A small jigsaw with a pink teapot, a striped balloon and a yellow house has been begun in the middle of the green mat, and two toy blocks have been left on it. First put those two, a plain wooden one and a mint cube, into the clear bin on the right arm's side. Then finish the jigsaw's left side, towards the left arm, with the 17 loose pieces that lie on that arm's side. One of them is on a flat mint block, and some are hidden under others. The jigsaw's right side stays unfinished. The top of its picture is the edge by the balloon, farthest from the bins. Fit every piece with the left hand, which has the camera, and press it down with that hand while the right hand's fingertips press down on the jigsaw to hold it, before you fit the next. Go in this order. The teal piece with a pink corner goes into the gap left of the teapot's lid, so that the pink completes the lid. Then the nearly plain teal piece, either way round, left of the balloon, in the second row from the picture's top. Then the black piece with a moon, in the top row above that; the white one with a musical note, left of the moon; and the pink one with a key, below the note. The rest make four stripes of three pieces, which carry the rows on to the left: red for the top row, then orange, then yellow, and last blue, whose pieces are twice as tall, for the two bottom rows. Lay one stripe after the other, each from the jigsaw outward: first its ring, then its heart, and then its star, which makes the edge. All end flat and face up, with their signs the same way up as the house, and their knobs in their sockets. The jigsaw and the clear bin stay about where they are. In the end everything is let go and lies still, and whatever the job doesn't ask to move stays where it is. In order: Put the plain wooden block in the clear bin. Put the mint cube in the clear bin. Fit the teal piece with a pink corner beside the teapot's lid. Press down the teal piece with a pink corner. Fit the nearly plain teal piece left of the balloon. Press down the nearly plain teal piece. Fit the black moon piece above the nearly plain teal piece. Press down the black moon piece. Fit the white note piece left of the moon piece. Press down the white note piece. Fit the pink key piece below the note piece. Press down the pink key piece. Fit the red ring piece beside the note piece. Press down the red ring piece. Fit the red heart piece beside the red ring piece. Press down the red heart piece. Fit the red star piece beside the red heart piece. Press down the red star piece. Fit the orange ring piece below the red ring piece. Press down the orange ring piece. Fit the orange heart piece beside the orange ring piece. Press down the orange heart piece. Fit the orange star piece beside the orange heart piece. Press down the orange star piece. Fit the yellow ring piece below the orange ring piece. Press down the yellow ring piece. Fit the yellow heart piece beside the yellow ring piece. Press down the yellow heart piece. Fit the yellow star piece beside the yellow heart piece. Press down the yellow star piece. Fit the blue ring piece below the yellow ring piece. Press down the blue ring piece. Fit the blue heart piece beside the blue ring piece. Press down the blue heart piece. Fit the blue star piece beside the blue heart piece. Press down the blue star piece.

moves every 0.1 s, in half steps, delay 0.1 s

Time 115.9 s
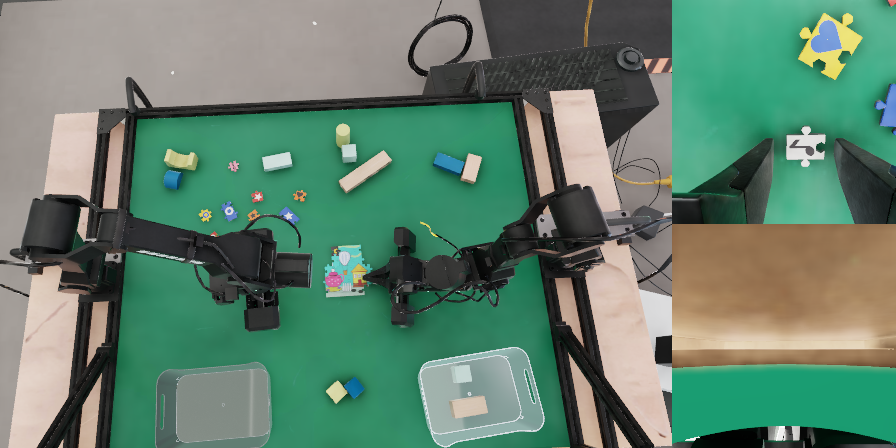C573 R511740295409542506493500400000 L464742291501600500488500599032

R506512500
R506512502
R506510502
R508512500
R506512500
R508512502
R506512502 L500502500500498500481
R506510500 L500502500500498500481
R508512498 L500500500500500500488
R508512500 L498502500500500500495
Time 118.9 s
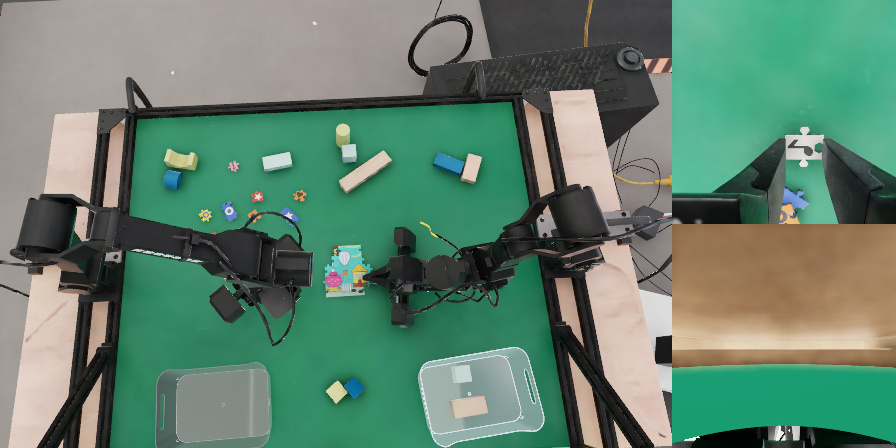C573 R511740295409542506493500400000 L463738291500600502425501434019

R508512500
R506512500
R506512502
R508512500 L506500502500496500500
R508512502 L520498505500486500500
R506512500 L543494514498470500500
R506510500 L559492525498456500500
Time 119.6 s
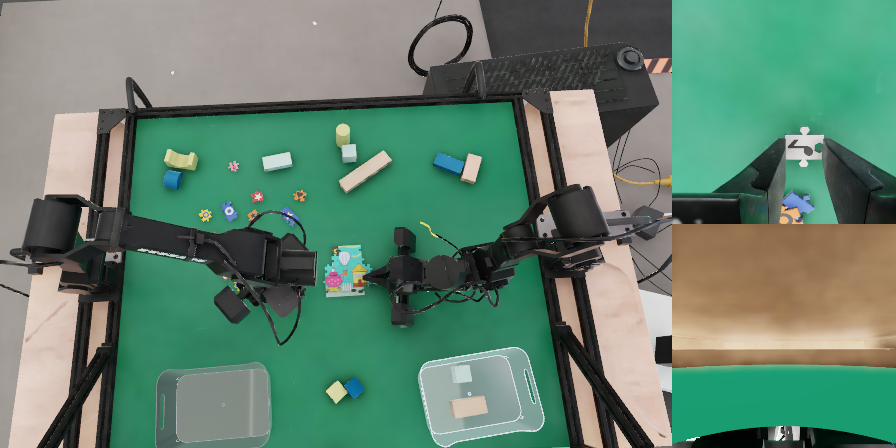C573 R511740295409542506493500400000 L466738292500600502429501429019

R508512500 L570494534498444500500
R506512502 L576496540500440500500
R506512500 L576502546500436500500
R506510500 L570504548498438500500
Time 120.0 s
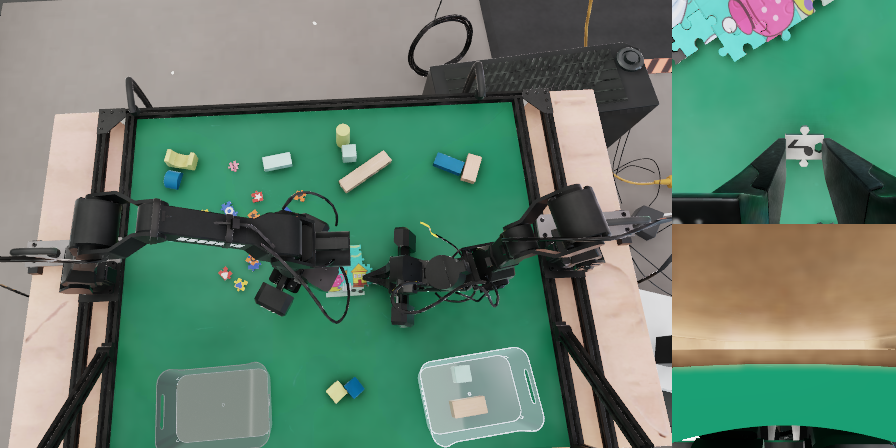C573 R511740295409542506493500400000 L480737298500600501461501408019

R508512500 L560506547498442500500
R506512502 L550508541498450500500
R506512502 L536508530500460500500
R506512500 L521506519500476502500
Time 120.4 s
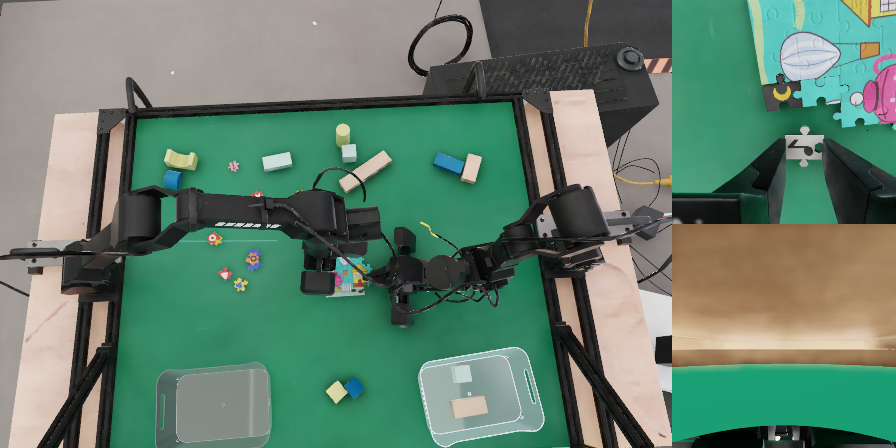C573 R511740295409542506493500400000 L492739307499600501498501400019

R506510502 L508502508500490500500
R508512500
R506512502
R506512500
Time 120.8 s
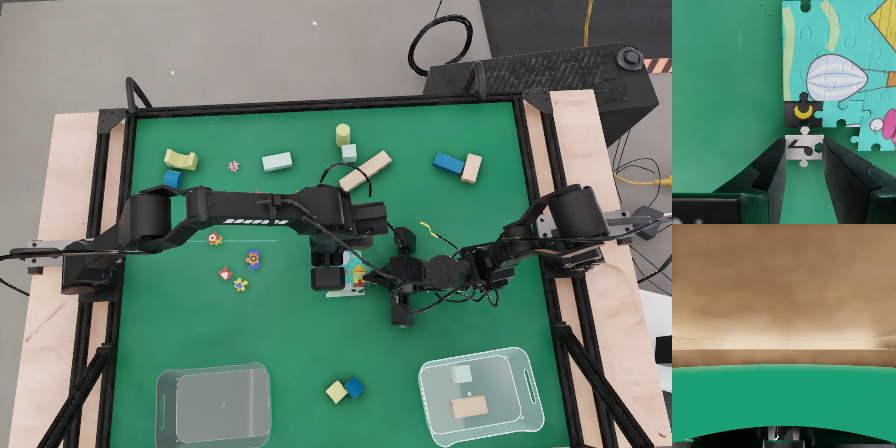C573 R511740295409542506493500400000 L493740309498600501505501400019

R506510500
R508512500
R506512502
R506512502
R506510500
R506510500
R508512500 L500502502
R506512500 L500508500
R506512500 L502508500
R506510502 L500504500
R506512500
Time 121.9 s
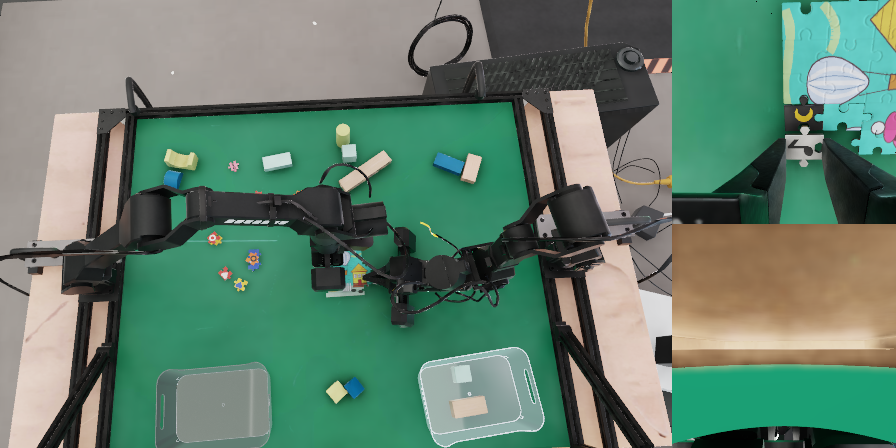C573 R511740295409542506493500400000 L493740309499600501505501400019

R508512500
R506510500
R506512502
R506512500
R508512500
R508512500
R506512502
R506510500
R506512500
R506510500
R506510500
R508512500
R508512502
R506512502 L500500500500500500514
R506512500 L500500500500500500507
R506512500
